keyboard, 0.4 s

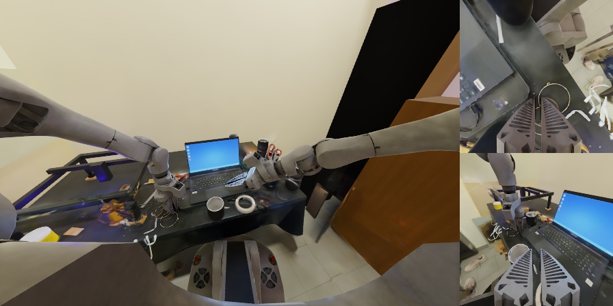R -4 442 457, -74 61 28, 35 -1 94, 18. L -292 599 438, -1 100 0, -35 0 -94, 12. Base. Camera 613, 0 51 86, 100 0 0

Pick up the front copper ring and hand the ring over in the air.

R> a39 r1 s13 L> d2 f2 s2 B 0 0 -0.3
